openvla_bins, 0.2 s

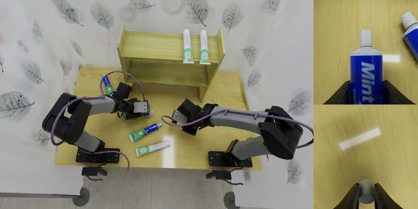R 149 109 920, -16 27 95, 39 -87 32, 16. L -76 43 961, 59 25 77, 3 94 -33, 34. Camera 924, 1 -46 -89

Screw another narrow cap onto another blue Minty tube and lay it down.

117 121 126 159 100 94 27 127 129 121 146 146 139 38
